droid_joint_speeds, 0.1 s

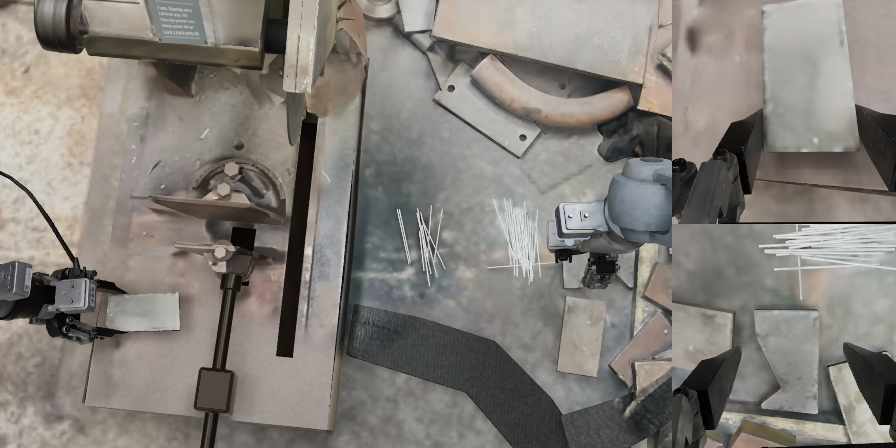R joints 6 34 -91 82 26 -25 -31, 369 -368 70, 1 1 -100, 99 -16 0, 70. L joints 33 -44 14 -49 -4 -28 76, 406 311 105, -10 -61 -79, -99 16 1, 55. Camera 108 54 1434, 27 -5 -96, -18 -98 0

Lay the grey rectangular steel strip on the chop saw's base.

[0.00, 0.00, 0.00, 0.00, 0.00, 0.00, 0.00, 0.31, -0.02, -0.09, 0.04, 0.17, 0.05, -0.07, -0.05, 0.87]
